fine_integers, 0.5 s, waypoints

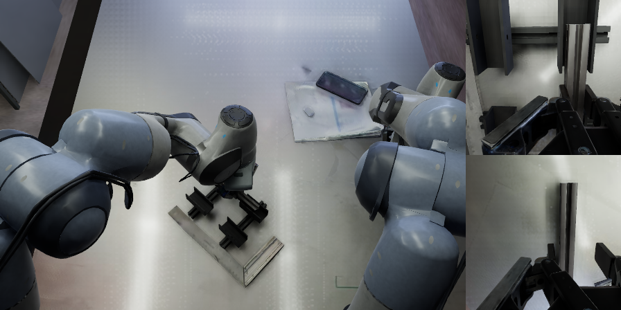R 613 -523 66, -1 0 -100, 28 96 0, 49. L 461 -61 62, -1 -1 -100, 77 -64 0, 22. Camera -59 -81 1105, 52 3 -85, 6 -100 0
61348,-52254,6583,-4432,-31050,32,4907,46075,-6131,6226,28398,13310,-176,2154

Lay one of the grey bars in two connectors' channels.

61347,-52260,6574,-4431,-31054,28,4969,46076,-6079,5306,28415,13328,-118,37
